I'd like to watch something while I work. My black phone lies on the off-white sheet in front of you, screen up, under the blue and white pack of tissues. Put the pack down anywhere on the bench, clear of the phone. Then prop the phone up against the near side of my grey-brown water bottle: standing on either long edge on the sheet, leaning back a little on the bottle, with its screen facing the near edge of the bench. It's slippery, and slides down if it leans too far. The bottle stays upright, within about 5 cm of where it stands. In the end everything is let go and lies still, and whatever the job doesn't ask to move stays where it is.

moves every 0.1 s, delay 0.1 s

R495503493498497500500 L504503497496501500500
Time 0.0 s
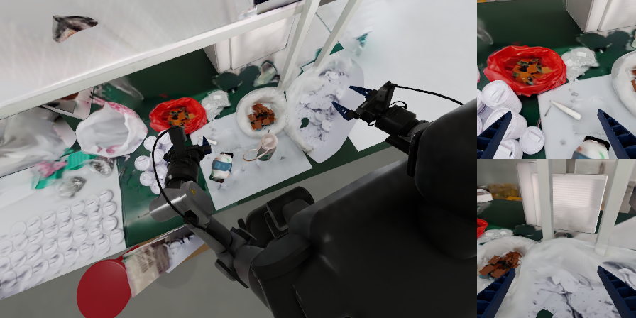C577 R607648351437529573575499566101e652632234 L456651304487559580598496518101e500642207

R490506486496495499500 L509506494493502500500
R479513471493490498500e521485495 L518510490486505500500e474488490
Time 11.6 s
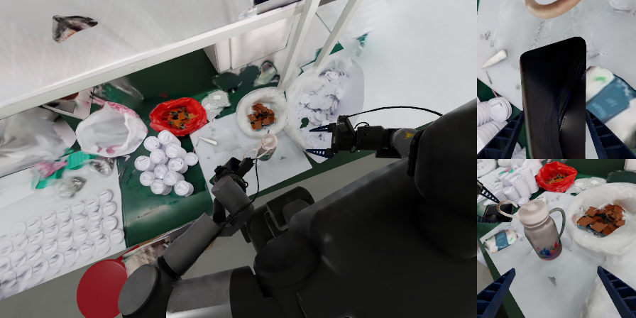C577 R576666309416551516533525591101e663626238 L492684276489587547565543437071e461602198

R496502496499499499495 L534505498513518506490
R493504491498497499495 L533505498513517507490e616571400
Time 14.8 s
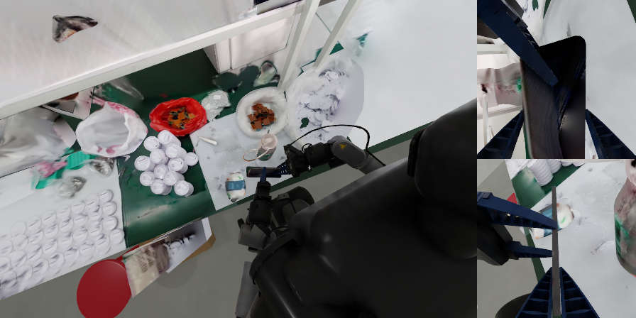C577 R541688278420554474503548588008e647640255 L530688278520546586498588453071e507620162

hold
hold
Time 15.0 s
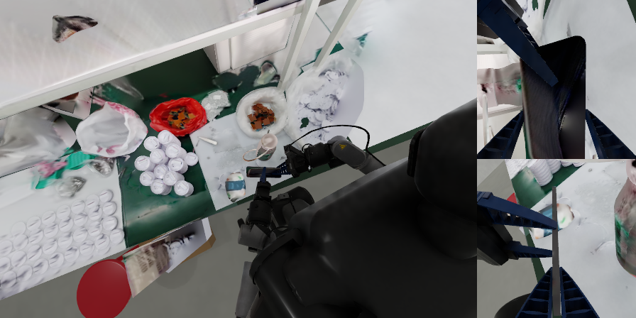C577 R541688277420554474503547588008e647640255 L530688278520546586498588453071e507620162

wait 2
L500500500500500500531
L500500500500500500531
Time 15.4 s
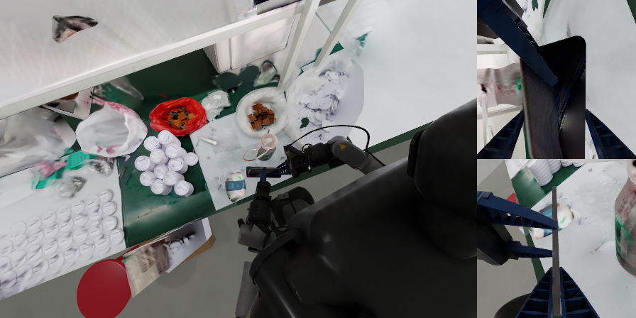C577 R541689278420554474503547588008e647640255 L530688278520546586498588453075e507620162

L500501499500500500525
R499497500 L500503498499500500507
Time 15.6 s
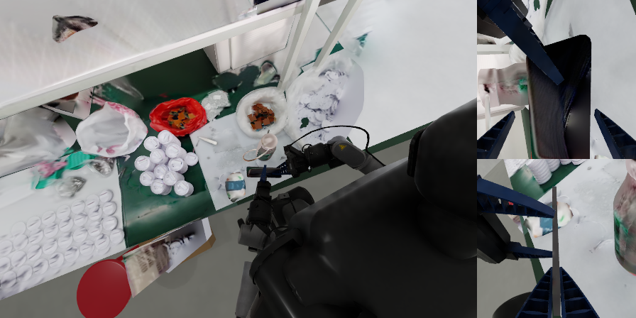C577 R541689278420555474504547588008e647640255 L530688278521545587498589454099e507620162

R499497500 L500503498
R500498500 L500502499
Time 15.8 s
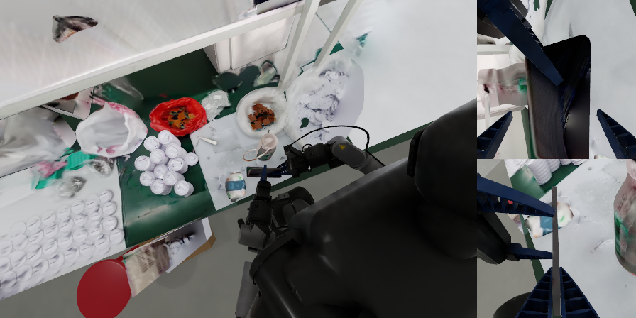C577 R541689277420554474503547588008e647640255 L531688278521546586498588453100e507620162

hold
R503501505501497500493 L498497492
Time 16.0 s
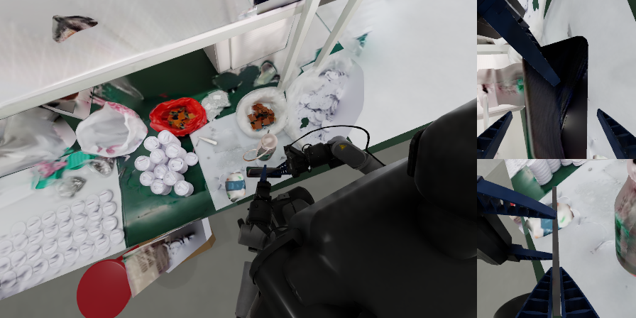C577 R541689277420554474503547588008e647640255 L530688278521546586498588453100e507620162

R505502509503494501493 L496492484
R511506519508489502493 L493483476
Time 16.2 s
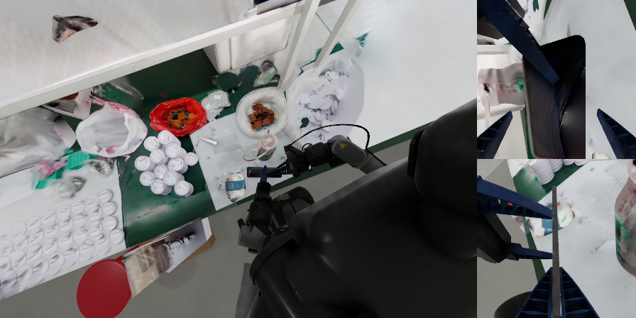C577 R542689279421554472499545589008e647640258 L530687275521546586498588453100e506617160

R516508525511484502493 L492476471
R518513531513482502493 L495480478
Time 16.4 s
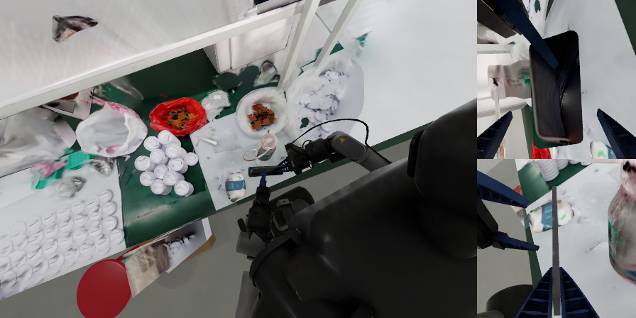C577 R545690283423555466487538592008e648639265 L528682269521546586498588453100e505611156

R517515532513481503493 L497486487
R516518530510484502493 L498492495
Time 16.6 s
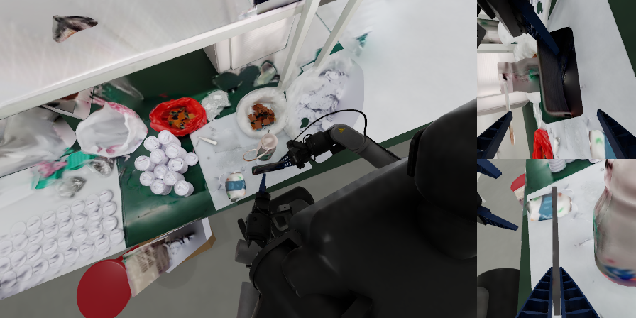C577 R549693289427556461473529592008e647639273 L528679266521546586498588453100e505607154

R513518529509487502493 L499497498
R505514520505493501493
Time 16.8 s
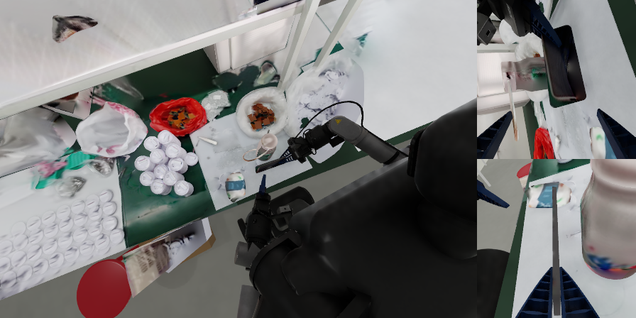C577 R552697294430558457463522590008e645638279 L528678266521547586498588453100e505605153

R498510514e494496518
R496506507e497496513
